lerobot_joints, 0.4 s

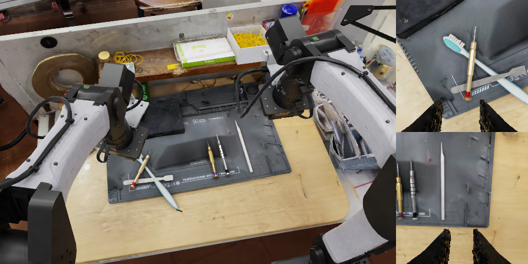R joints 8 87 80 -69 1 8, 311 -199 177, 23 2 -97, 0 -100 -2, 21. L joints -19 92 73 -58 0 8, 314 132 119, 19 -7 -98, -46 -89 -3, 33. Camera -105 56 813, 53 -11 -84, -19 -98 0
{"right_j1.pos": 8.2, "right_j2.pos": 87.0, "right_j3.pos": 79.9, "right_j4.pos": -69.2, "right_j5.pos": 1.2, "right_j6.pos": 7.6, "right_grip.pos": 22, "left_j1.pos": -18.7, "left_j2.pos": 92.5, "left_j3.pos": 72.6, "left_j4.pos": -58.0, "left_j5.pos": 0.2, "left_j6.pos": 8.1, "left_grip.pos": 35}

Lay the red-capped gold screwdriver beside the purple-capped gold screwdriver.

{"right_j1.pos": -1.1, "right_j2.pos": 79.3, "right_j3.pos": 88.4, "right_j4.pos": -76.8, "right_j5.pos": -0.1, "right_j6.pos": -2.6, "right_grip.pos": 23, "left_j1.pos": -20.9, "left_j2.pos": 97.0, "left_j3.pos": 70.4, "left_j4.pos": -52.8, "left_j5.pos": 0.0, "left_j6.pos": 9.9, "left_grip.pos": 34}
